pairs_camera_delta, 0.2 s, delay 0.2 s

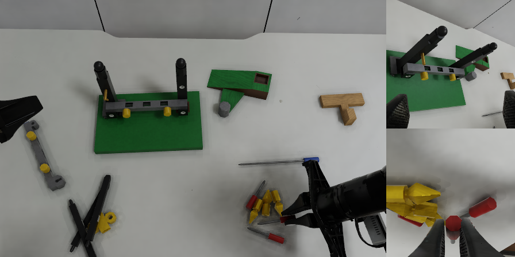R 178 161 653, -55 41 73, 15 91 -39, 10. L -250 -26 521, 55 -42 72, 73 -17 -66, 69. Camera 700, 0 -47 -89

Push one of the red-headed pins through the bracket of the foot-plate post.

R: position x=-30 y=-18 z=-4 rotation rx=+11.7 ry=-10.3 rz=-26.4 grip=-10 | L: rotation rx=+0.0 ry=+0.1 rz=+0.0 grip=+1
